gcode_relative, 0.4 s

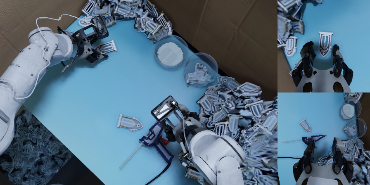R 432 -35 127, 41 54 -73, 87 -48 13, 59. L 604 287 14, 54 -39 -75, -67 -74 -10, 60. Camera 202 -20 1022, 28 11 -95, 37 -93 0

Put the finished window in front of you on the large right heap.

T1 G91 G1 X0.0 Y0.0 Z0.0 A0.0 B0.0 C0.0 S59.5
T2 G91 G1 X0.3 Y1.2 Z0.0 A0.0 B0.0 C0.1 S55.8
